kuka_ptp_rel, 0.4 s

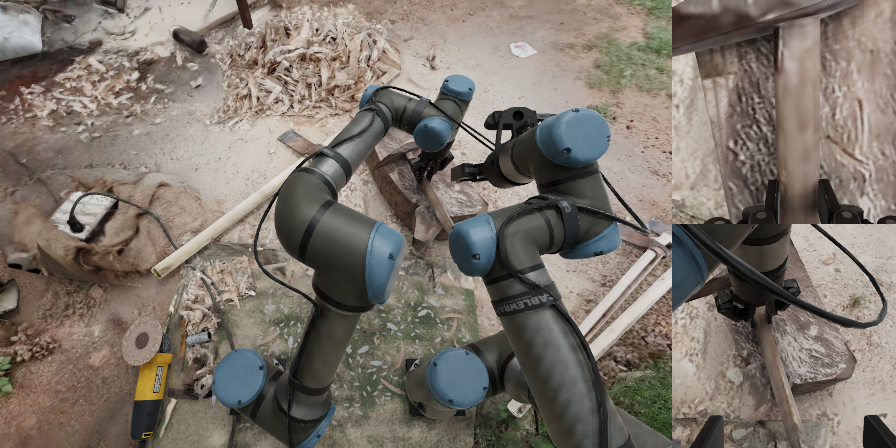R joints -72 -54 -113 -77 83 16, 376 -285 429, 47 0 -88, 0 -100 0, 88. L joints -120 -126 -63 -87 91 -48, 556 -236 193, -6 6 -100, 31 -95 -7, 28. Camera -82 12 1035, 50 2 -87, 1 -100 -2

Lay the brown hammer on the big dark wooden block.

L: PTP_REL {A1 -0.01, A2 0.03, A3 0.25, A4 -0.32, A5 0.04, A6 0.02}
L: GRIP(60.2)
